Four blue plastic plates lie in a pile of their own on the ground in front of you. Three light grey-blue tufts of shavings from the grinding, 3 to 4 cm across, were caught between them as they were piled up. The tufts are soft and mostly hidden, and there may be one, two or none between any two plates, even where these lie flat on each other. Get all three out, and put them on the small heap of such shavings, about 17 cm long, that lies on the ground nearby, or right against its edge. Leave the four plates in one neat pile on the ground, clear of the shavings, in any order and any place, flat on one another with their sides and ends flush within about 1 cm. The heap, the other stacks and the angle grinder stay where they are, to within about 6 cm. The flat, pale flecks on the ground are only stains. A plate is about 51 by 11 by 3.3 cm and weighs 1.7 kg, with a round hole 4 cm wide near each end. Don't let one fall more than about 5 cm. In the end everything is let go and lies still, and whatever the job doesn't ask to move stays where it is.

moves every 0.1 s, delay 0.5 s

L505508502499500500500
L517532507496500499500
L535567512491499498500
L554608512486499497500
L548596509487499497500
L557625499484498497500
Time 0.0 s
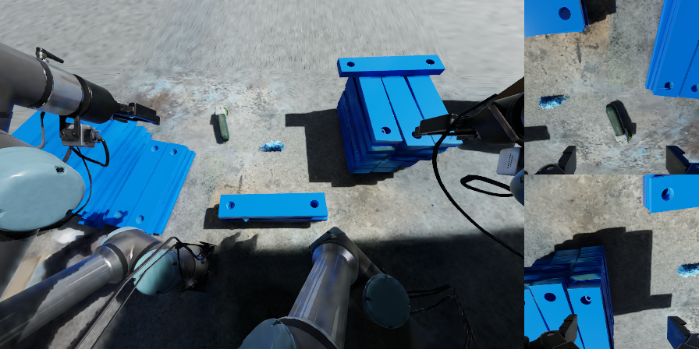C567 R602589314504588546401499512087 L420589332505589545401499511088

L542596495487498498500
L547623481484497499500
L534595482487498500500
L536621465484497501500
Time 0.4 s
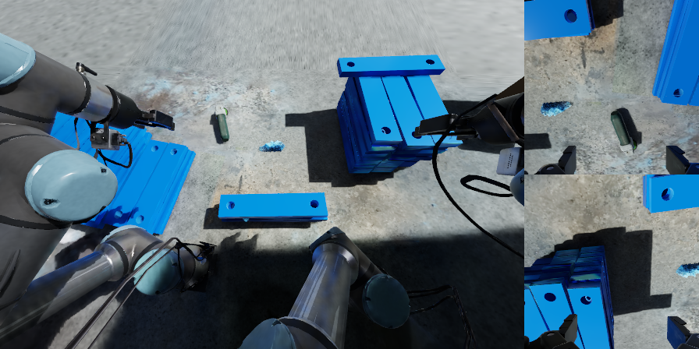C567 R602589314504588546401499512087 L428606335506592538401502510088

L525593470488497501500
L523614452485496502500
L515622437483495503500
L510599445486496503500
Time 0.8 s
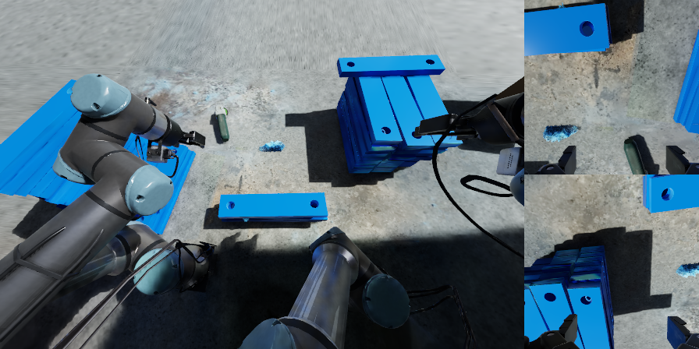C567 R602589314504588546401499512087 L438629334507596529400505508088

L502598437485496504500
L495584439487496505500
L492567448489497504500
L493547462492498503500
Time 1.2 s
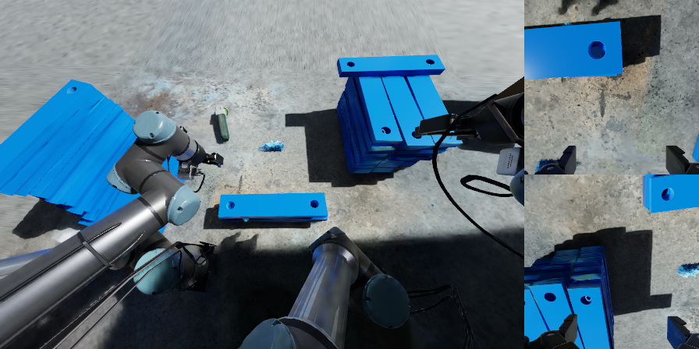C567 R602589314504588546401499512087 L446655326506598517400505505088

L494528476495499502500
L497515487
L498507493
L499503496
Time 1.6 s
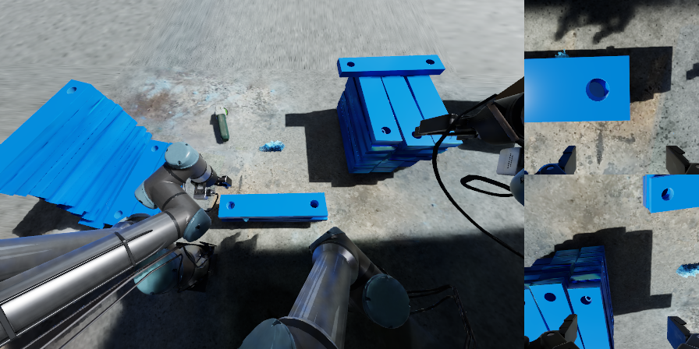C567 R602589314504588546401499512087 L447681310502600504400502501088

L500502498
hold
hold
hold
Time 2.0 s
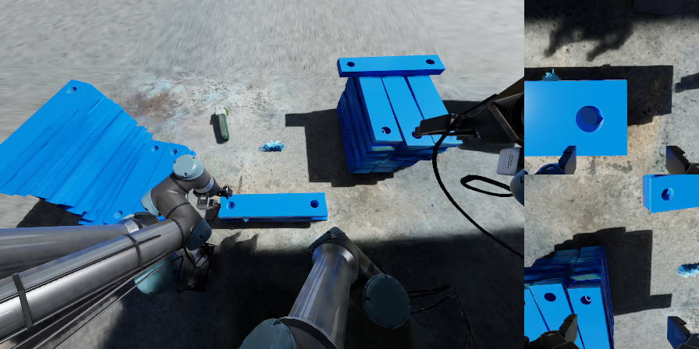C567 R602589314504588546401499512087 L446688305500600500400500500088

hold
hold
R500507503499500501500
R500526509497499502500
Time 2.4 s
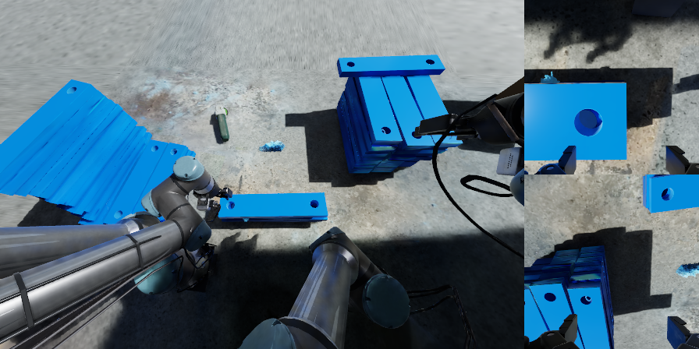C567 R602589314504588546401499512087 L446688304500600500400500500088

R497555518493498504500
R489591527488497506500
R476625531484496507500
R477607525486496505500
R462628520483495504500
R469596511487496503500
R454618503484496502500
R439635490481495501500
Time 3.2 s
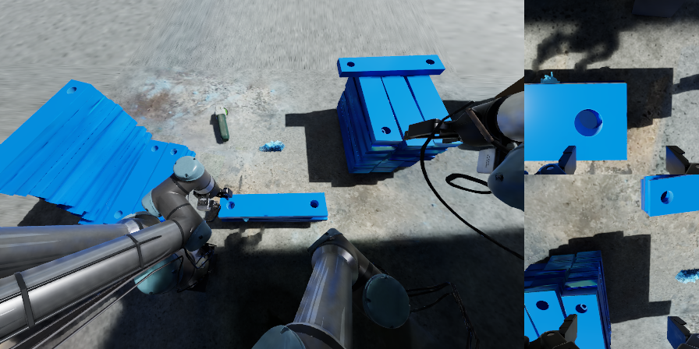C567 R601604319500591541401496510087 L446688304500600500400500500088

R447612488485496500500
R437622473483495498500
R453588476488496498500
R447594463486495497500
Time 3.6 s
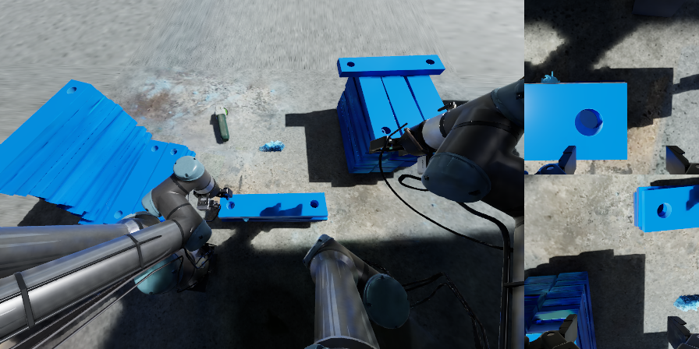C567 R593631324496596529400493507087 L446688304500600500400500500088

R447592453486495496500
R449587448487495495500
R458570453489496496500
R472547465493497497500
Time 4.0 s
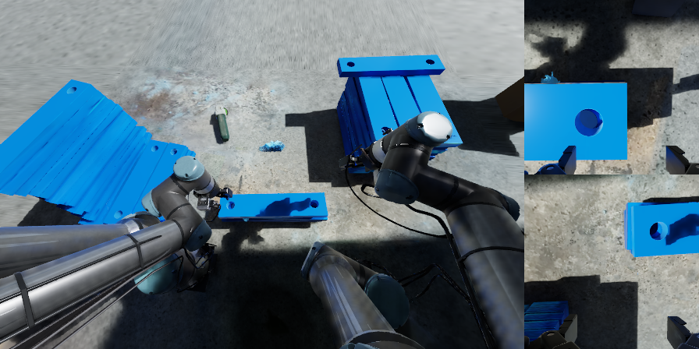C567 R579660321495599515400494505087 L446688304500600500400500500088

R483528478495498498500
R491515488
R496507494
R498504497
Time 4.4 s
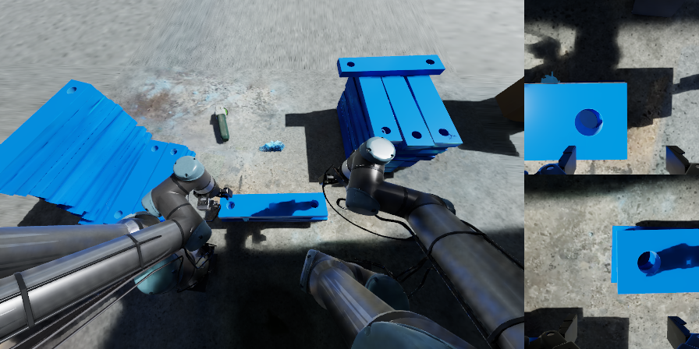C567 R569679312497600505400497502087 L446688304500600500400500500088

R499502498
hold
hold
hold
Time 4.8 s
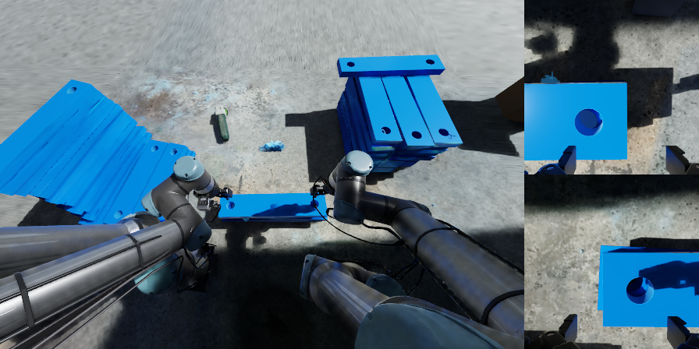C567 R563688305499600500400499500087 L446688304500600500400500500088

hold
hold
R501505499501500500468 L500505498500500500468
R502510497501500500468 L501510496500500500468
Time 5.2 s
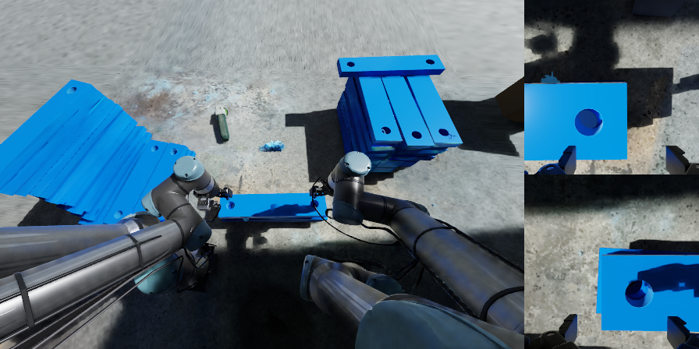C567 R563688305500600500400500499087 L446688304500600500400500500088

R503516495500500500468 L501516494500499500468
R504520494 L502519492
R504522493500500500476 L502521492500500500478
R504523493500500500492 L502522491500500500495
R504523493 L502522491
R503521493 L502520492
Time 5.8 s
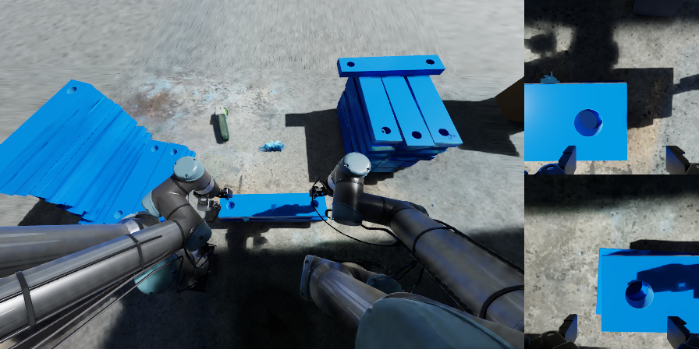C567 R563689304500600500400500499084 L446689304500600500400500500083

R503520495 L502520494
R502519497 L501519496
R501518498 L501518498
R501518499 L501518499
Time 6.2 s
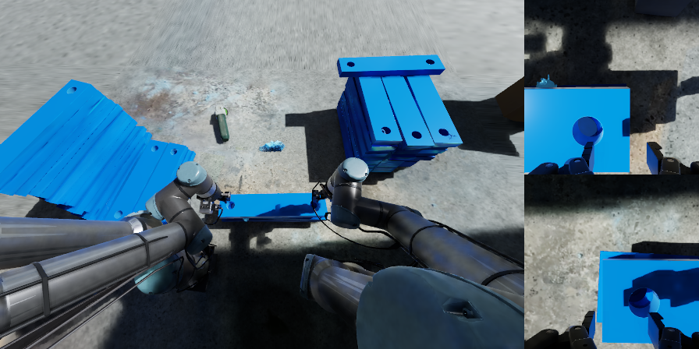C567 R564694303500600500400500499055 L446694302500600500400500499056

R501517499 L500516499
R501515500 L500515499
R501514500 L500514500
R500512500 L500513500
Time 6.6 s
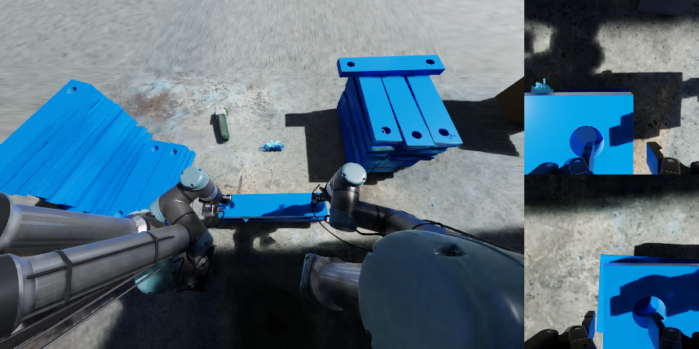C567 R565699301500600500400500499056 L446699301500600500400500500056

R500511500 L500511500
R500510500 L500510500
R500509500 L500509500
R500508500 L500508500
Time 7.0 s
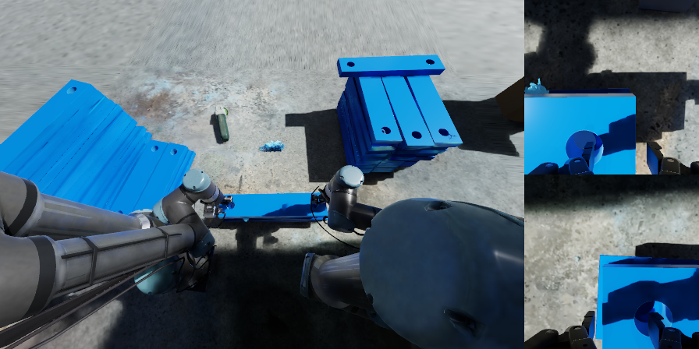C567 R565704301500600500400500499056 L446703301500600500400500500056

R500507500 L500508500
R500507500 L500507500
R500506500 L500506499
R500506500 L500506499
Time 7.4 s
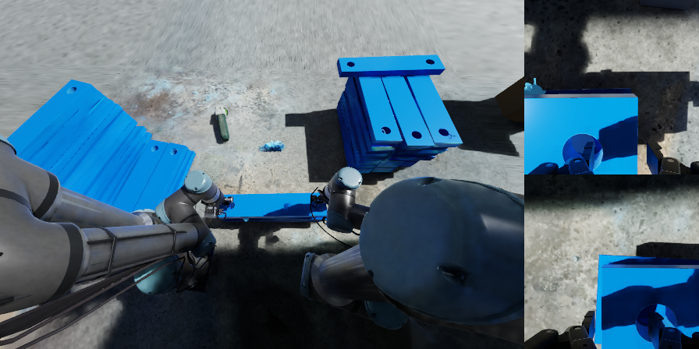C567 R565706301500600500400500499056 L447705301500600500400500500056

R500505500 L500505499
R500505500 L500505500
R500504500 L500505500
R500504500 L500505500
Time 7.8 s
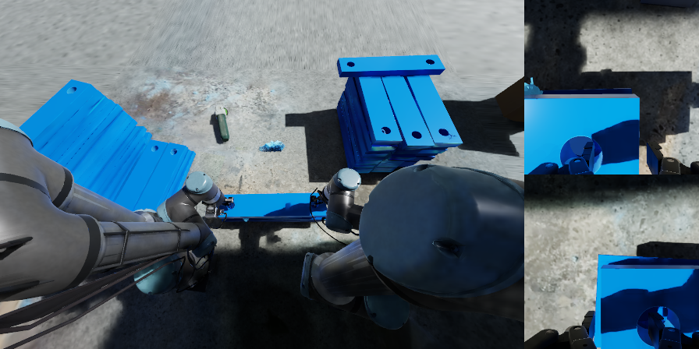C567 R565708301500600500400500499056 L447707301500600500400500500056

R500504500 L500504500
R500504500 L500504500
R500504500 L500504500
R500504500 L500504500
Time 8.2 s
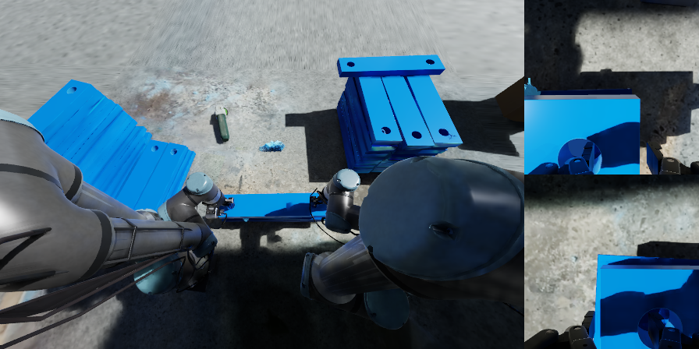C567 R565709301500600500400500499056 L447709301500600500400500500056

R500504500 L500504500
R500504500 L500504500
R500503500 L500503500
R500502500500500500460 L500502499500500500460
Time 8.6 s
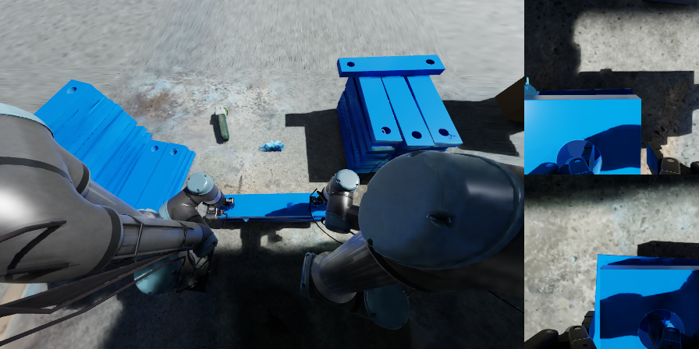C567 R565710301500600500400500499056 L447709301500600500400500500056

R500501500500500500460 L500501499500500500460
R500501500500500500460 L500501499500500500460
hold
R500500500500500500460 L500500500500500500460
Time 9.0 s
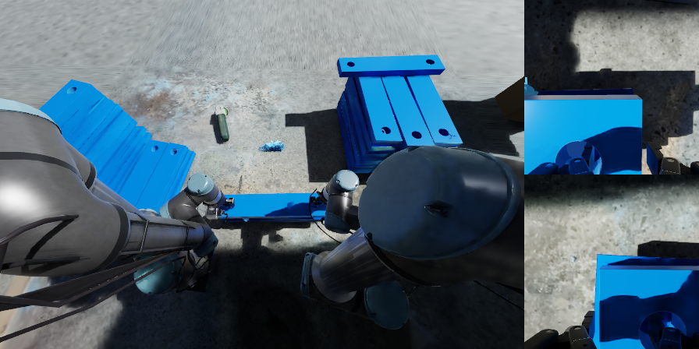C567 R565711301500600500400500499056 L447710301500600500400500500056

R500500500500500500461 L500500500500500501461
R500500500500500500461 L500500500500500501461
R500500500500500500461 L500500500500500501461
hold
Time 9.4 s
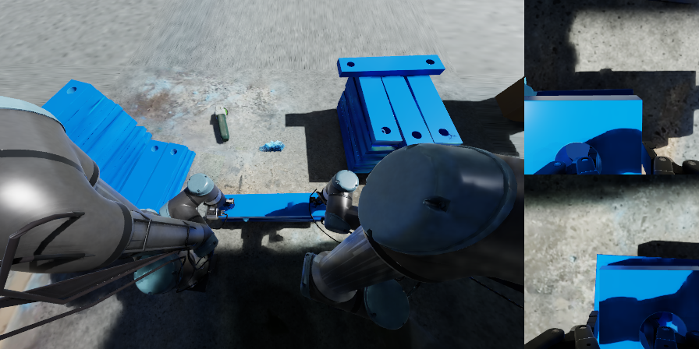C567 R565711301500600500400500499039 L447711301501600500400501499039

hold
hold
hold
hold
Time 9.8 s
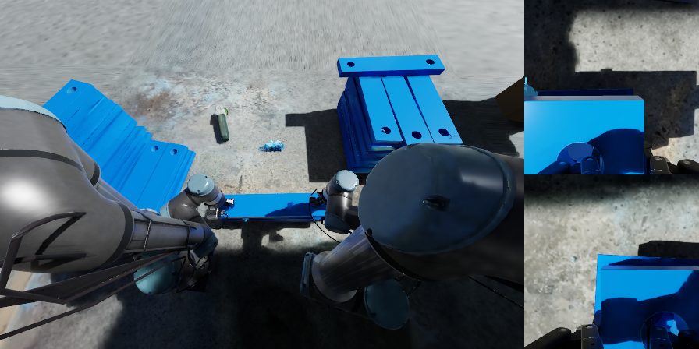C567 R565711301500600500400500499039 L447711301500600500400500500039

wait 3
R500490500 L500490500
R500480500 L500480500
R500468511 L500468511
R500459525 L501459524
R500466530 L501466529
R500475532 L500475531
R500485530 L500485530
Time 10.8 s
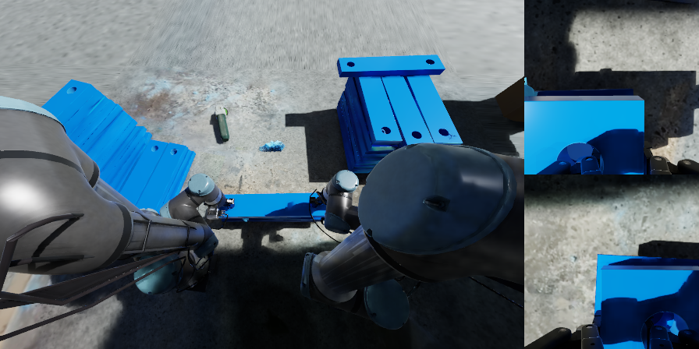C567 R565711301500600500400500499039 L447710300500600500400500500039

R500492528 L500492528
R500496528 L501496527
R500498527 L501499526
R500499523 L501500522
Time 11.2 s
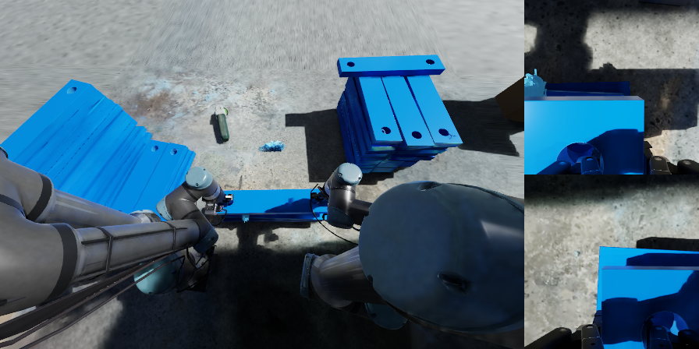C567 R565703305500600500400500499038 L446703304499600500400499499039

R500499523 L501500522
R500499523 L500500523
R500500524 L500500524
R500500525 L500500525
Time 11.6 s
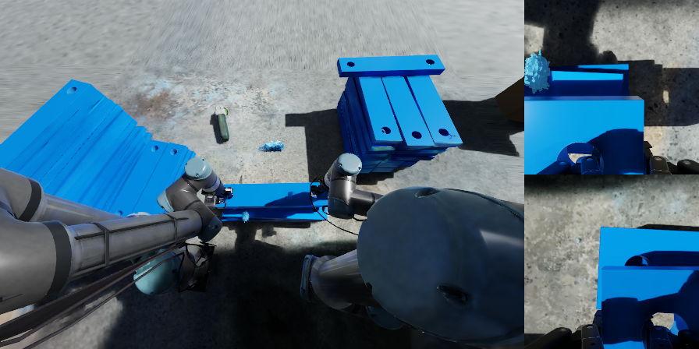C567 R565701312500600500400500499038 L446700312499600500400499499039

R500500526 L500500526
R500500526 L501501526
R501500522 L501500522
R501500522 L501500522
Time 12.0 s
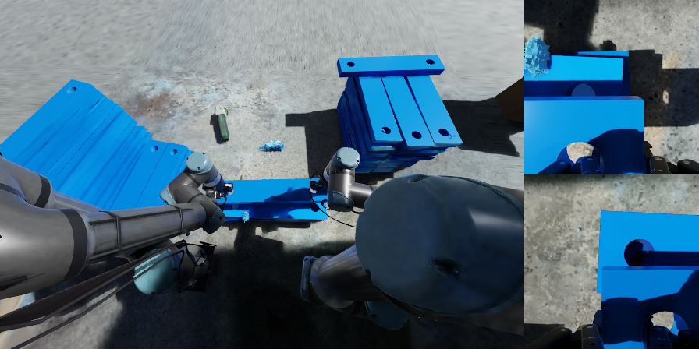C567 R565701317500600500400500499038 L446701316499600500400499499039

R500500523 L500500523
R500499524 L500500524
R500499525 L500500525
R500499526 L500500526
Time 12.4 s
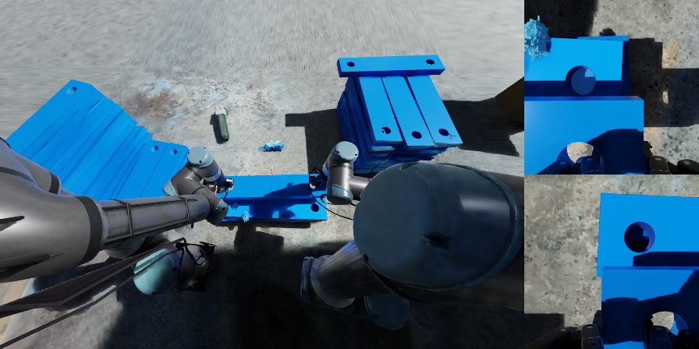C567 R565701323500600500400500499038 L446701322499600500400499499039

R500500526 L500501526
R500500523 L500500522
R500504521 L500504521
R500507520 L500507520
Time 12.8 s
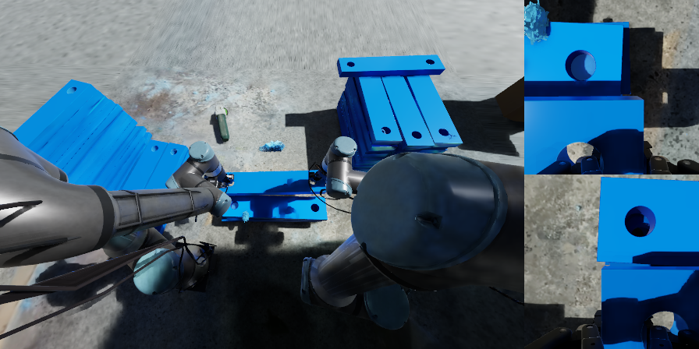C567 R565702328500600500400500499038 L446701327499600500400499499039

R500510520 L500511520
R500513520 L500513520
R500514520 L500514520
R500515520 L500515520
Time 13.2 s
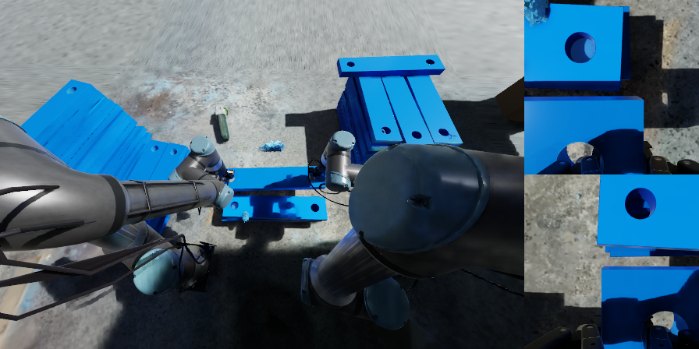C567 R565702333500600500400500499038 L446702333499600500400499499039

R500515520 L500515520
R500515521 L500515521
R500511516 L500511516
R500513513 L500513513
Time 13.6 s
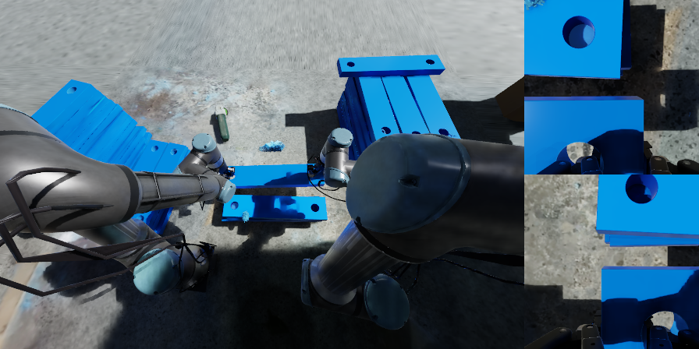C567 R565704338500600500400500499038 L446704337499600500400499500039

R500515509 L500516509
R500518507 L501519507
R500521506 L501521506
R500522505 L500522505
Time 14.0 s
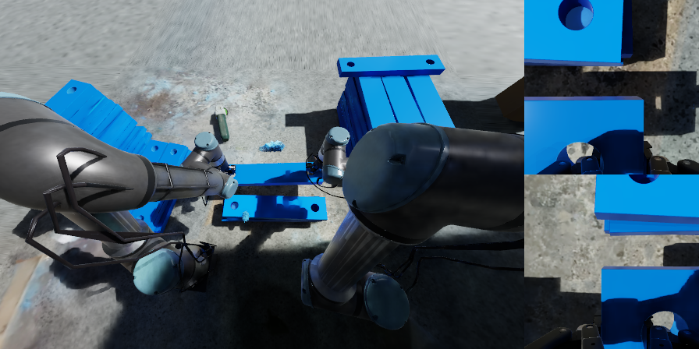C567 R564709343500600500400500499038 L446709342499600500400499499039

R500522505 L500522505
R500522505 L500522505
R500522505 L500522505
R500523505 L500523505
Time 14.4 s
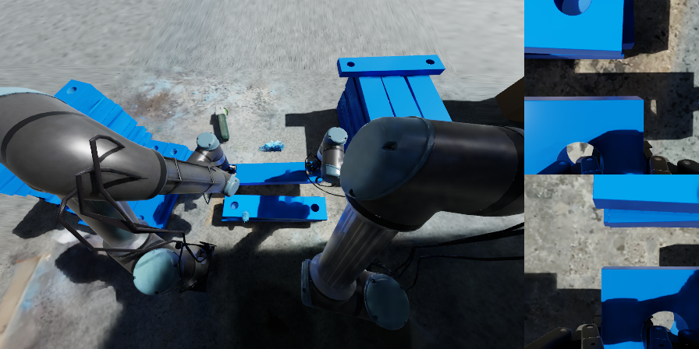C567 R565713344500600500400500499038 L446713344499600500400499499039

R500523505 L500523505
R500522504 L501522504
R500521504 L501521504
R500517504 L501516504
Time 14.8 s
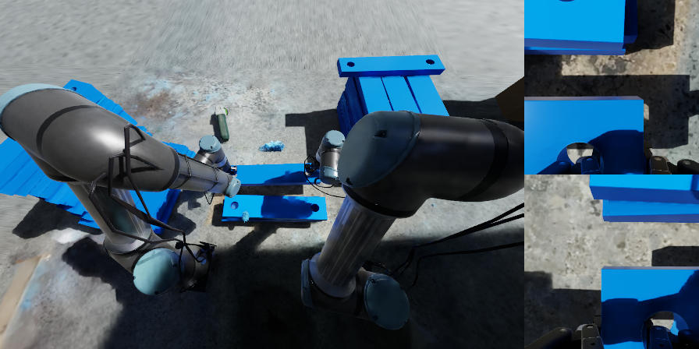C567 R565718345500600500400500499038 L446718344499600500400499499039

R500515504 L501515504
R500514504 L500514504
R500513504 L500513504
R500513504 L500513504
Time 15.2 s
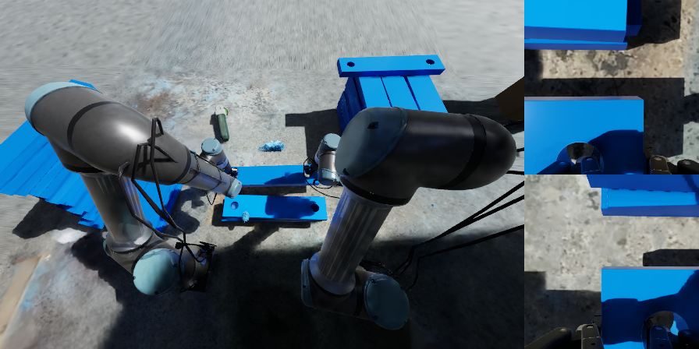C567 R565724346500600500400500499038 L446724345499600500400499499039

R500512503 L501512504
R500511503 L501511503
R500509503 L501509503
R500508503 L501508503
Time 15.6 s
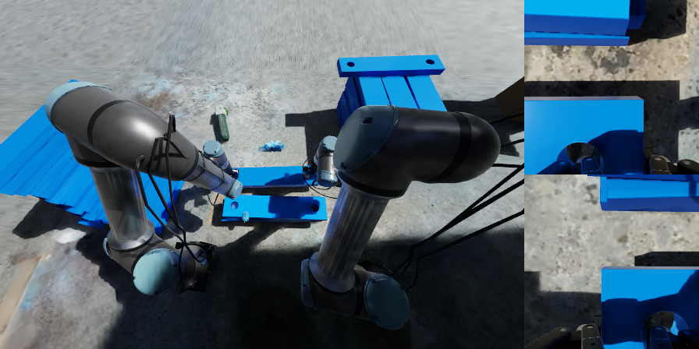C567 R565728346500600500400500499038 L446728345499600500400499499039

R500507503 L501507503
R500507503 L501507503
R500506503 L500506503
R500505503 L500505503
